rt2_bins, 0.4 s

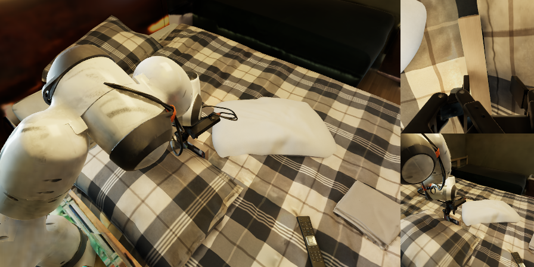R 568 60 421, 2 0 -100, -99 13 -2, 54. Camera 117 -393 1230, 48 42 -77, 66 -75 0

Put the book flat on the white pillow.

0 126 127 118 127 128 143 87
